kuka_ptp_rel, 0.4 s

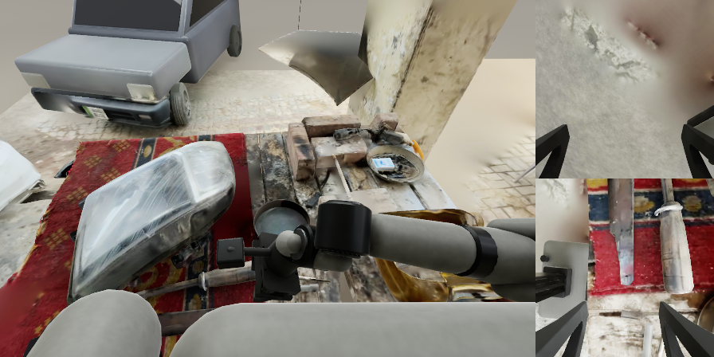R joints -28 36 -76 -139 -2 71 -33, 267 80 167, -5 44 -90, 100 9 -1, 57. L joints 46 20 50 -97 8 62 -8, -1 542 -100, -21 33 -92, 59 -70 -39, 89. Torso joints 709. Base. Camera 63 58 666, 69 1 -72, 0 -100 -1

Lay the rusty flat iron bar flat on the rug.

R: PTP_REL {A1 -5.93, A2 4.42, A3 0.81, A4 -3.40, A5 8.12, A6 0.58, A7 2.36}
R: GRIP(58.1)
